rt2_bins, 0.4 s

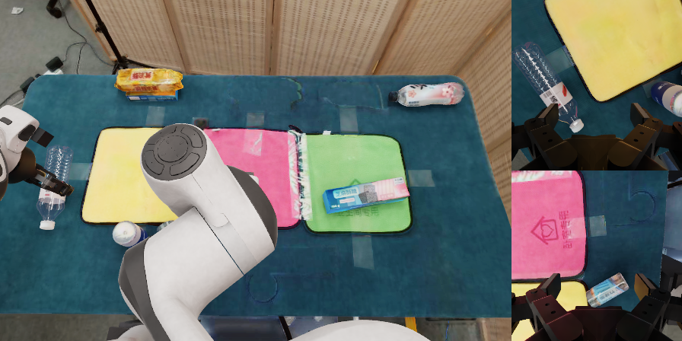R 289 97 220, 1 0 -100, -100 -3 -1, 85. L 349 465 180, 6 -2 -100, -39 -92 0, 85. Camera 154 0 849, 36 4 -93, 9 -100 0

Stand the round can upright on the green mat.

0 124 163 118 128 128 128 0 130 150 114 128 127 158 0
